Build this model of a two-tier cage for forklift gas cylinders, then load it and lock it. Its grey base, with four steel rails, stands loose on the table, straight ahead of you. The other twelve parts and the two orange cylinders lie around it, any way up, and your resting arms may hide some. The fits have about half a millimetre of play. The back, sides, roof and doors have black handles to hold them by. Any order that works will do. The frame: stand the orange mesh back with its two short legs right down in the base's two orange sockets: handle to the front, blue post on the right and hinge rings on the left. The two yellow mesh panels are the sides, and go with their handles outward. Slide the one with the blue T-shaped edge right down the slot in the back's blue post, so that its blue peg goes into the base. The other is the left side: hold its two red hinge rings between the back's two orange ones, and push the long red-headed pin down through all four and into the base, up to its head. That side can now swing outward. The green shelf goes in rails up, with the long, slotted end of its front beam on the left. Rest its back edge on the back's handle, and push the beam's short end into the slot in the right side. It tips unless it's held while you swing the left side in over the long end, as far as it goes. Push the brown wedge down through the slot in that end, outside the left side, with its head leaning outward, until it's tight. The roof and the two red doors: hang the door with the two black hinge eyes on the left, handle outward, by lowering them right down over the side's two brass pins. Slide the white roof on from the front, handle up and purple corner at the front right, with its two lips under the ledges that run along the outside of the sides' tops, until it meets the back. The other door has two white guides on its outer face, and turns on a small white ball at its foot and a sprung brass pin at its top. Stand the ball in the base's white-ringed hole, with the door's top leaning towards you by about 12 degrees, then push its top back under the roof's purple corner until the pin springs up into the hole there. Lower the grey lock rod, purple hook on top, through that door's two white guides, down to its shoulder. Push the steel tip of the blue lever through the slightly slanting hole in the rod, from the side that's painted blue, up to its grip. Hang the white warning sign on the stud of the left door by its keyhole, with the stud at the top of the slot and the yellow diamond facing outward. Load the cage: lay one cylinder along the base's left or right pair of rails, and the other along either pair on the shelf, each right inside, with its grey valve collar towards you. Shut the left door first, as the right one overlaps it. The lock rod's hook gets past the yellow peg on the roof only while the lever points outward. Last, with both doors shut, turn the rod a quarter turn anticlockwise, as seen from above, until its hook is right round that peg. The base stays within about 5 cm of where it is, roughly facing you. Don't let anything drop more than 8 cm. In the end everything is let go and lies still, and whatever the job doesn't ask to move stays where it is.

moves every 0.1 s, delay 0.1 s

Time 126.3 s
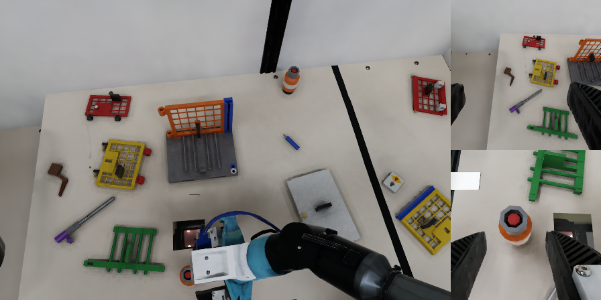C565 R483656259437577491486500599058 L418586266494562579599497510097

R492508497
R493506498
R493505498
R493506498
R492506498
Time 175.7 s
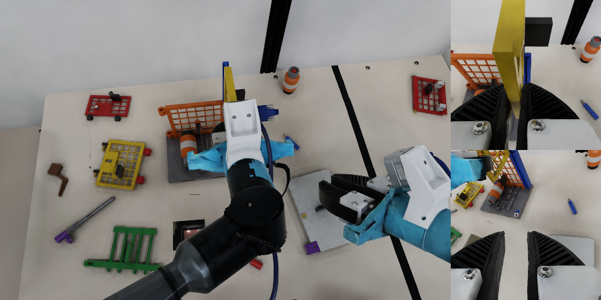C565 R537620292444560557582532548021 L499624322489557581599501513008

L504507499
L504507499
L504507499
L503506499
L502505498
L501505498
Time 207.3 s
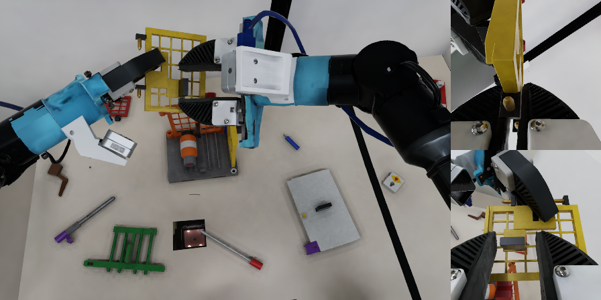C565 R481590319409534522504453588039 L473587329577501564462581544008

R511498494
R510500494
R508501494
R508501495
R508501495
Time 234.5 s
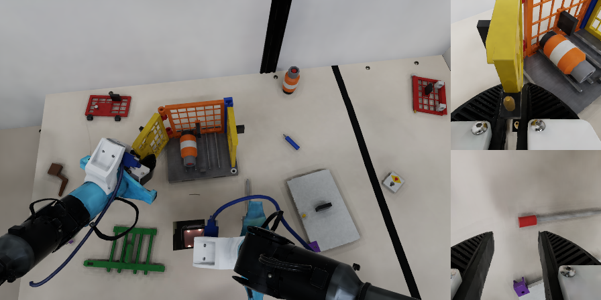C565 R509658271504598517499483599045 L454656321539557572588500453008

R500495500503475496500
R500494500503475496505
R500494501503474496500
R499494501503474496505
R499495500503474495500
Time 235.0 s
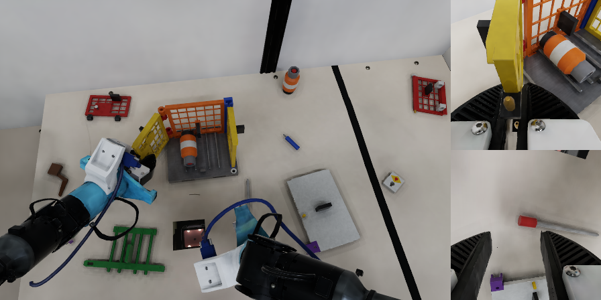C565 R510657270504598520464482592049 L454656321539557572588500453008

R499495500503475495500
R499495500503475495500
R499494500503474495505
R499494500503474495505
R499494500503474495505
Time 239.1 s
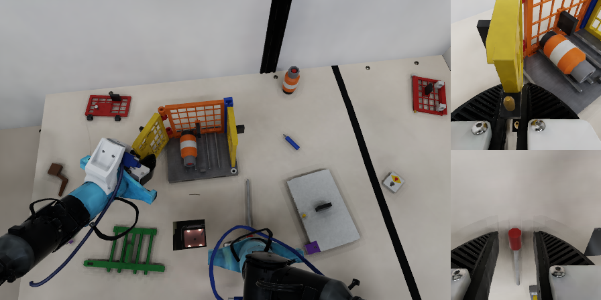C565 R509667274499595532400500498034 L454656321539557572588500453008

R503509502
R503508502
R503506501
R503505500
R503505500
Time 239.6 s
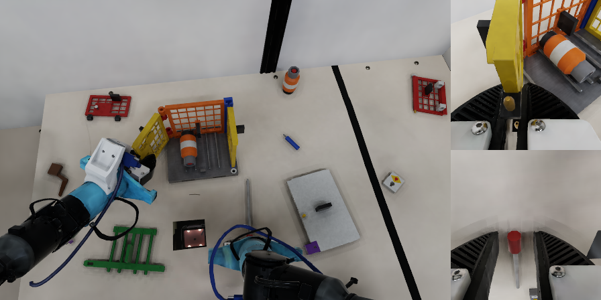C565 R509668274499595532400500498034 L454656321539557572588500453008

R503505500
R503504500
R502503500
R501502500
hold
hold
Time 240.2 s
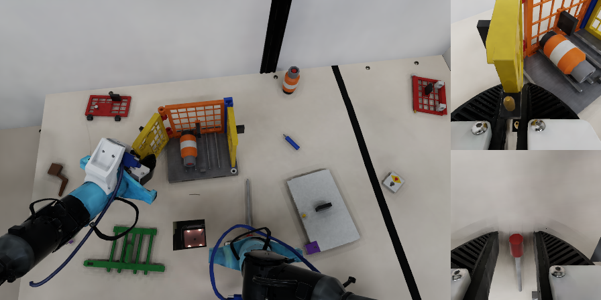C565 R510669274501595531400501499034 L454656321539557572588500453008

hold
hold
R500500501500500500466
R500500501500500500466
R500500500500500500480
R500500500500499500487
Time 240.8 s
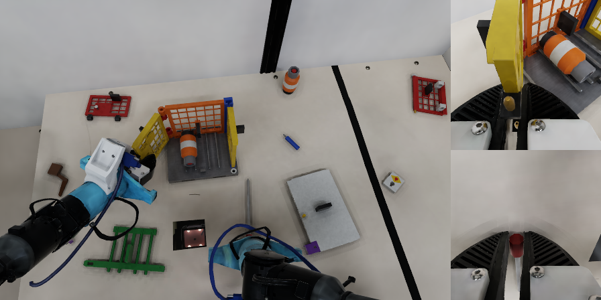C565 R509669274500595531400500499013 L454656321539557572588500453008

R500500500500499500487
R500500500500500500487
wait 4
R500494500
R500488500
R498480500499502502490
R495472501498505504490
R488473502496510507490
R484477503495515509490
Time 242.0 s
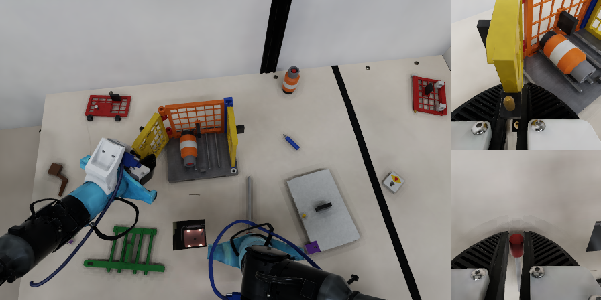C565 R509665275500595530400499503013 L454656321539557572588500453008

R481481504493518511490
R479483504492520512490
R478484505491521513490
R477485505491521513490
R476484506491520513490
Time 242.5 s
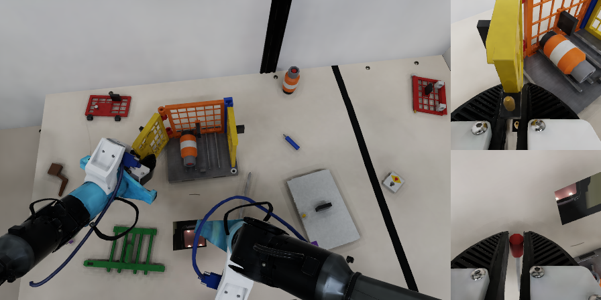C565 R501658277492597522405486528013 L454656321539557572588500453008

R476483507490520514490
R475481508490520514490
R474479509490520514490
R474478510490519515490
R474476511489519515490
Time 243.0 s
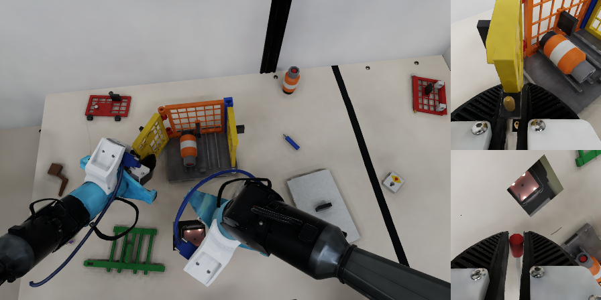C565 R491652282480597514420475555013 L454656321539557572588500453008

R473474512489519516490
R473472513489518516490
R474470514489518516490
R474469515489517517490
R475466517489517517490
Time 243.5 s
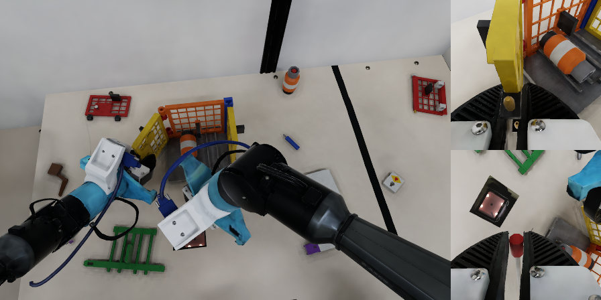C565 R481642288463593508443470576013 L454656321539557572588500453008

R475465518489516518490
R476462519489516518490
R477459519489515519490
R479456520489515519490
R480454521489514520490
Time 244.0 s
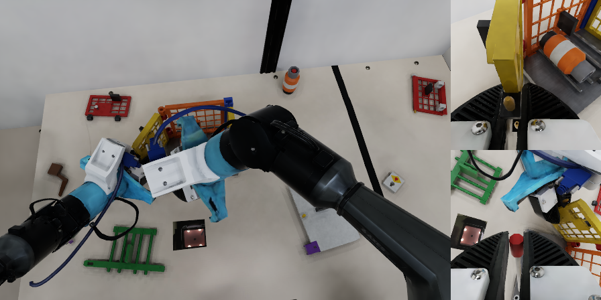C565 R472630297445583507469472591013 L454656321539557572588500453008

R482452522489513520490
R483450522489512521490
R485448523490512521490
R487446525490511522490
R489448532490510522490
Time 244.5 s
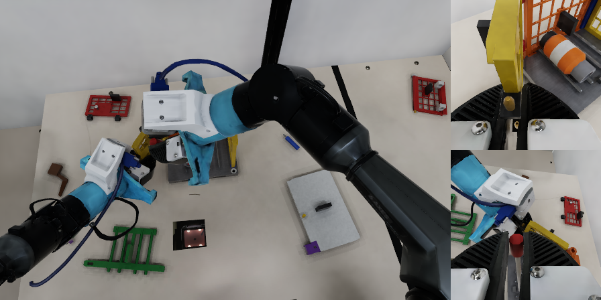C565 R466613309427568509494481598013 L454656321539557572588500453008

R492451539491509522490
R495461541493507520490
R497470536494505517490
R498476529496503513490
R498479522497502511490
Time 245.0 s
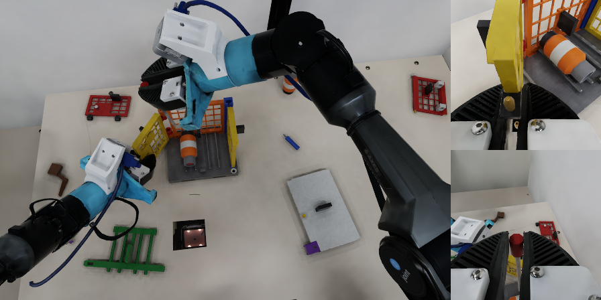C565 R464600326414549514511492599013 L454656321539557572588500453008

R498482511499500508490
R497484508499500507490
R495486507499500507490
R495487508500500507490
R496488508500500506490
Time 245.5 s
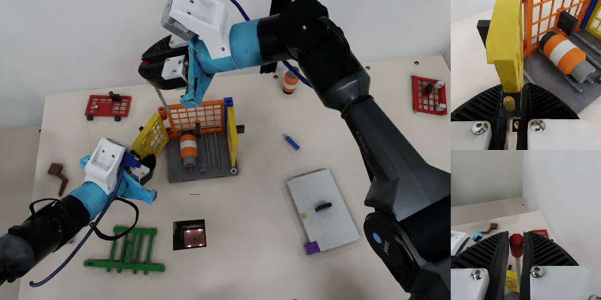C565 R464598333411542514514496599013 L454656321539557572588500453008

R497487507500500506490
R497486506500500505490
R496488504501500505490
R496491503501500504490
R496492502501500504490
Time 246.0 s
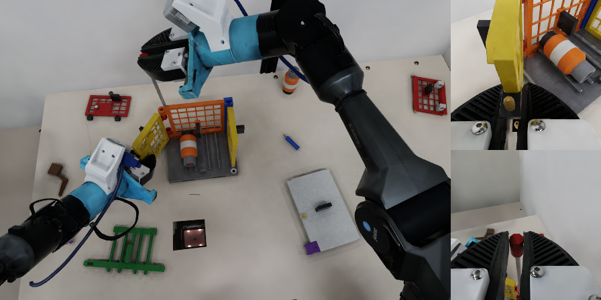C565 R463598337409539515515498599013 L454656321539557572588500453008

R497491502501500503490
R498489501502500503490
R498487500502500503490
R499487499502500503490
R499487499502500503490
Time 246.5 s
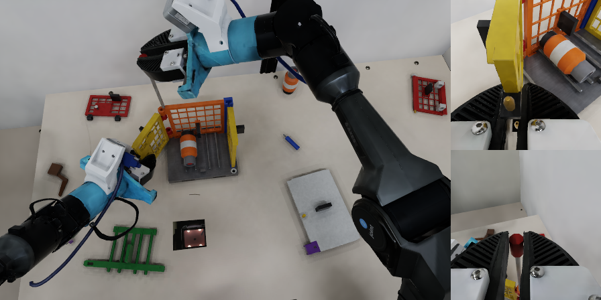C565 R462599338409539514515499599013 L454656321539557572588500453008

R499487499502500503490
R499489499502500502490
R499491499
R500493500
R500495499
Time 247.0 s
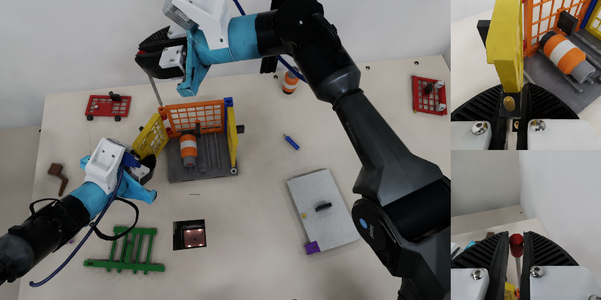C565 R462597338408537515515499599013 L454656321539557572588500453008

R500497499
R500498499
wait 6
R500501499
R500502499
R501505499500500501490
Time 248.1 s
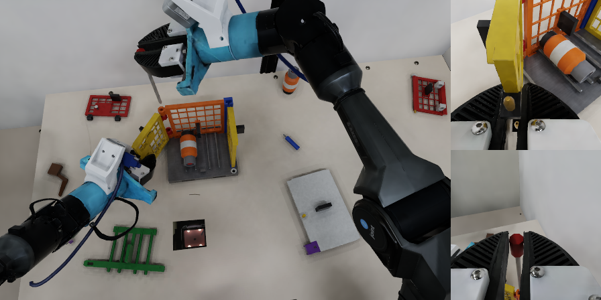C565 R462595338408536515516498599013 L454656321539557572588500453008

R501510499
R501510500499500502490
R501509501
R501507501
R502505502
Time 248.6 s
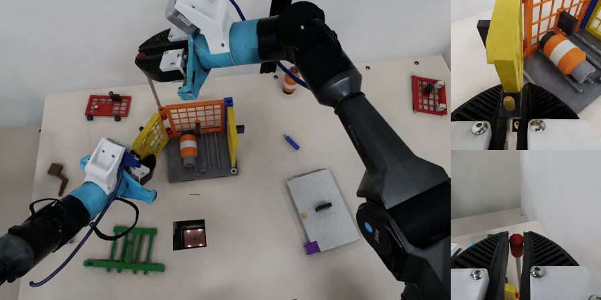C565 R462597337407535515515499599013 L454656321539557572588500453008

R502504502
R502504501
R501504501
R501504501
R501503501
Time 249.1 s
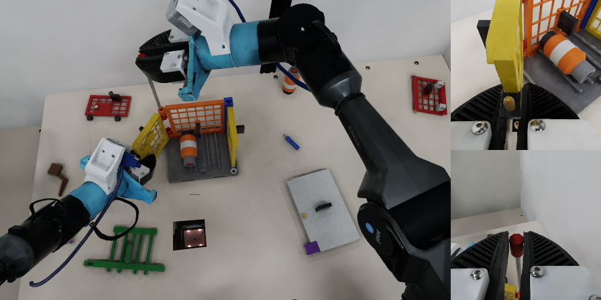C565 R462598337407534515516499599013 L454656321539557572588500453008

R501503501
hold
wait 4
R500502500
R500504500
R500505500
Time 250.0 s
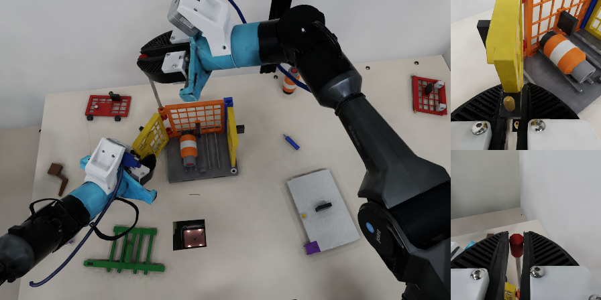C565 R462599338407535515516499599013 L454656321539557572588500453008

R500505501
R500504500
R500504500
R500503500
hold
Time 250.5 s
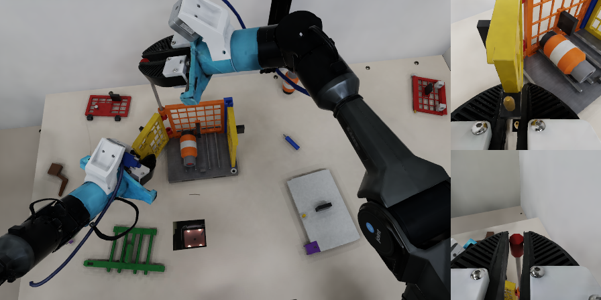C565 R462601338407535515516499599013 L454656321539557572588500453008

hold
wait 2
R500502500
R500504500
R500507500
R500508500
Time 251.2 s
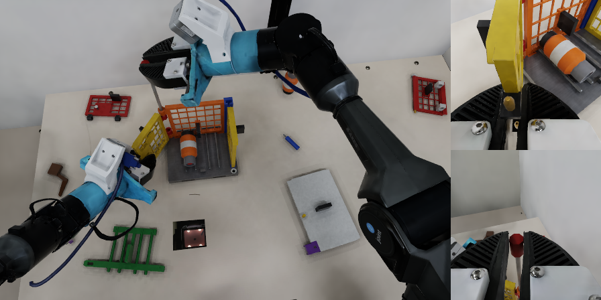C565 R462602338407535515516499599013 L454656321539557572588500453008

R500509500
R500508500
R500507500
R499507500
R499508500
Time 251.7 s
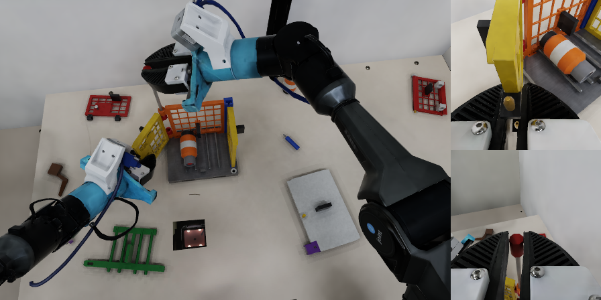C565 R462605337407534515516499599013 L454656321539557572588500453008

R499510500
R499512500
R499512500
R498512500
R498511500
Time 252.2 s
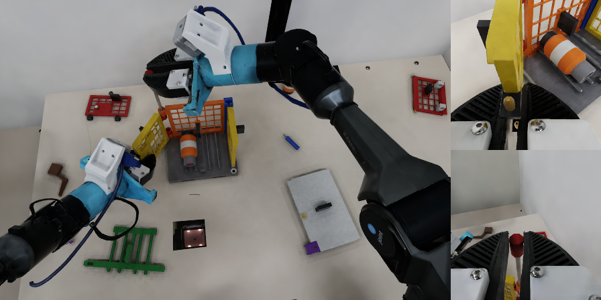C565 R463608337407534515516499599013 L454656321539557572588500453008

R498509500
R498510500
R498511500
R498513500499499499490
R498513500
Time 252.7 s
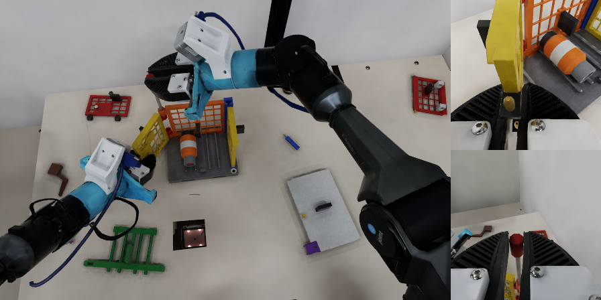C565 R463611337407534516516498599013 L454656321539558572588500453008

R497514500
R497516500
R497518500
R497519500
R497521500
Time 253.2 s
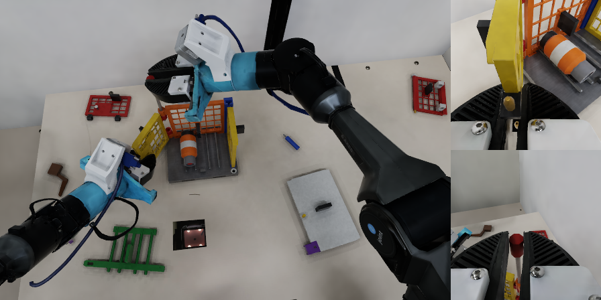C565 R462612337407533516516498599013 L454656321539558572588500453008

R497523500
R497525500
R498526500498499498490
R498527500498499498490
R498529500498499497490
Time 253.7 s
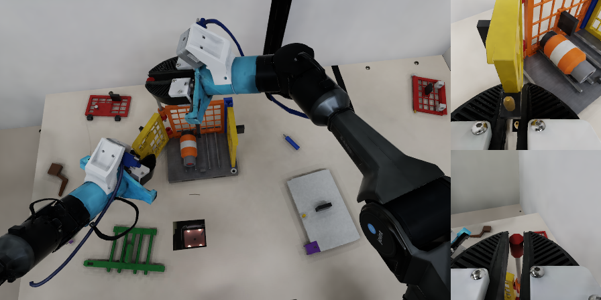C565 R462613337406531516516498599013 L454656321539558572588500453008

R498528500498499497490
R498527501497499496490
R498527501497499496490
R498527501497499496490
R498527501497499496490
R498526500497499496490
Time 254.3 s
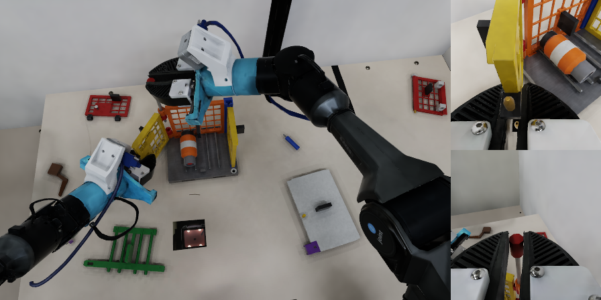C565 R462613337406530516516498599013 L454656321539558572588500453008

R499523500498499496490
R500515500499499497490
R500508499
R500508499
R500506499
R500506499
R501502500
R502499500500500500490
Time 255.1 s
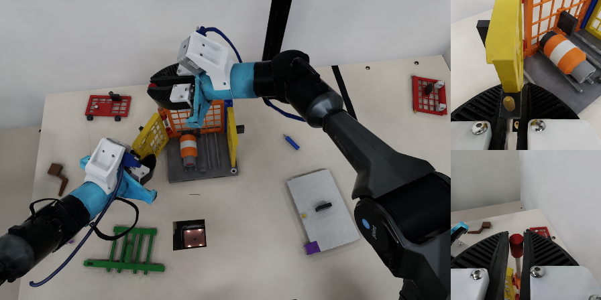C565 R462618338407532515516499599013 L454656321539558572588500453008

R502496500500500501490
R502497500
R501497500
R500498500500500501490
R499501499
R498504499
R498504499
R501503500
R503503502
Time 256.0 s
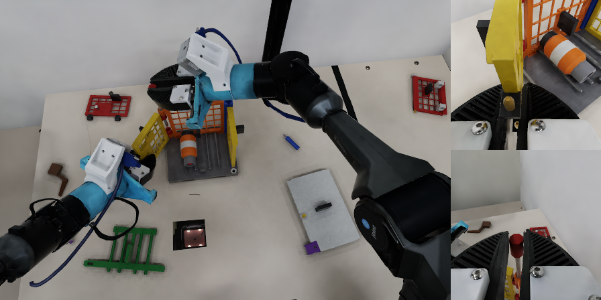C565 R462618337406532515515498599013 L454656321539558572588499453008

R503502501
R502502500
R501502500
R501501499
R500502499
R499503499
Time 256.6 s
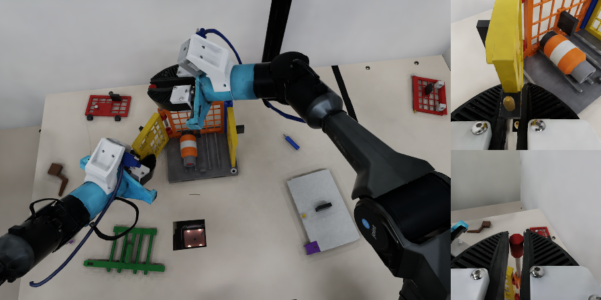C565 R462618337406532515515498599013 L454656321539558572588500453008

R498503500
R499503500
R501503502
R503503503
R502505502
R500508500
R500508500
R499508499
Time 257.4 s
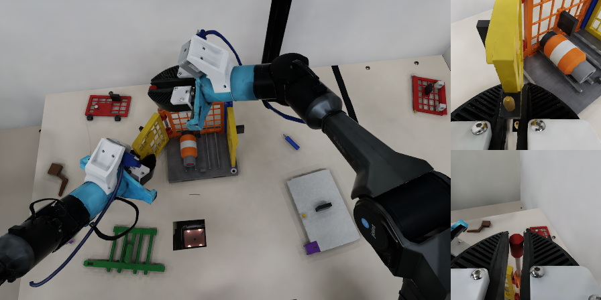C565 R462619337406532515515498599013 L454656321539558572588500453008

R499507499
R499506500
R500506500
R500505500
R500504500
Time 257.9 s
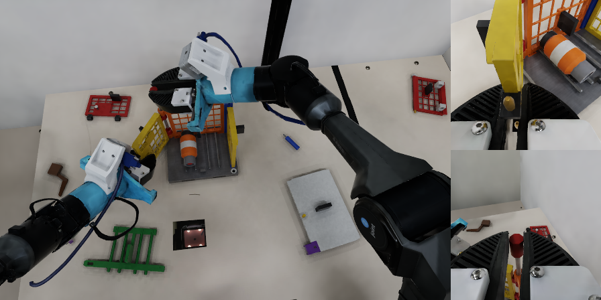C565 R462620337406531515515498599013 L454656321539558572588500453008

R500504500
R500503500
R500502500
hold
hold
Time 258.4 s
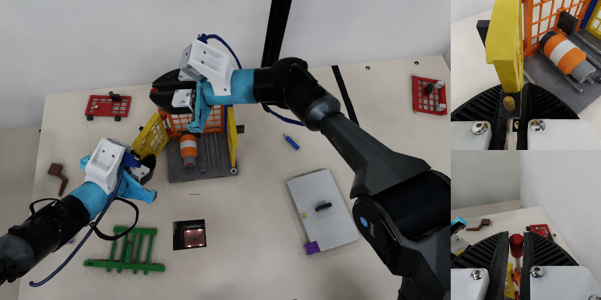C565 R462621338406532515516499599013 L454656321539558572588500453008

hold
hold
hold
hold
hold
R500498501
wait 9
R500499500
R500500500
R500503499
R500505499
R500507499
R500509499
R500511499
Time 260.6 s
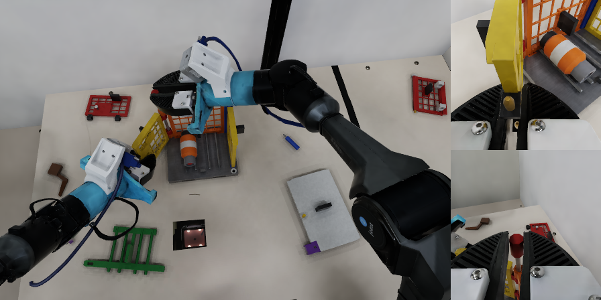C565 R462623338406532515516499599013 L454656321539558572588500453008

R500512500
R500513500
R500508499
R499504499 L498500500
R499506499 L497500500
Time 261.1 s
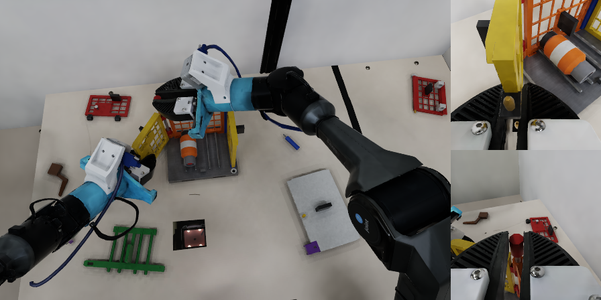C565 R462628338407533515516499599013 L454656321539557572588500453008

R499507500 L498500500
R499506500
R500503500 L501500500
R500504500 L502500500
R501505500 L502500500
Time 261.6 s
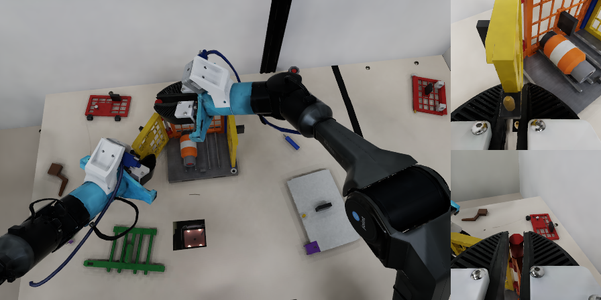C565 R462631338407533515516499599013 L454656321539557572588500453008

R501506500
R501506500 L501499500
R500506499 L501499499
R500506499
R500506499 L500499499
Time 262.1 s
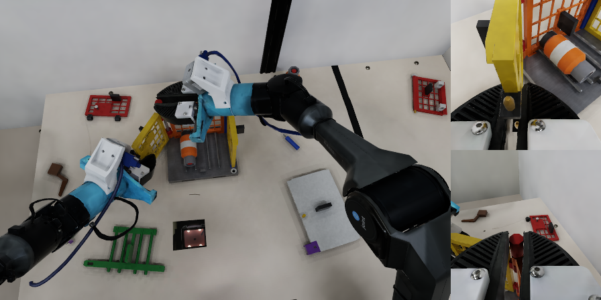C565 R462631338406532516516499599013 L454656321539557572588499453008

R500506499 L499499500
R500506499
R500506499 L499499500
R500506499 L499500500
R500506499 L499499501
R500506499 L499500500
R500506499 L499500500
R500506499
R500506499
R500506499
R500506499
R500506499
R499501499
R498496498
R499496498500500500490 L501500500
R499495499 L502500500
R499499499
R499503499
R500503500 L500500500
R502503501 L499500499
R502502501 L499499499
R502503500 L498499499
R500502498 L498500500
R499502496 L498500501
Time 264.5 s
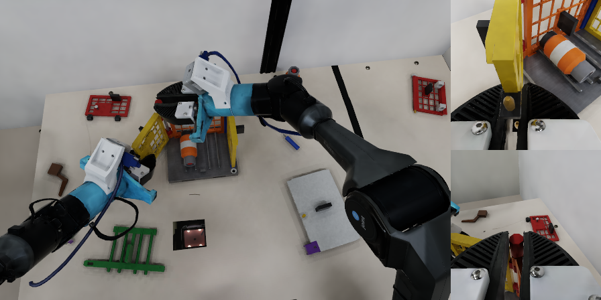C565 R462631338406531516516499599013 L454656321539558572588499453008

R498503497 L500500501
R498502498 L502500500
R499502499 L502500500
R499502499 L501500500
R500502501 L500500499
R502502502 L499499499
R501504500
R499506498500499499490 L499500500
R499506497
R499505498 L501500500
R500505499
R500505499
R500505499
R500505499
R500505499
R500505499
R500505499
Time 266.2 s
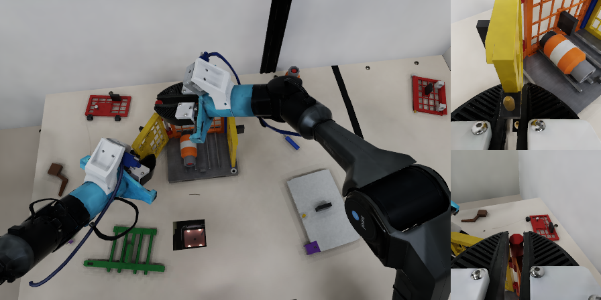C565 R462632338406531516516499599013 L454656321539558572588500453008

R500505499
R500502499 L500500500500501500518
R500499499500500500490 L500500500500501500518
L500500500500500500514
R499497499
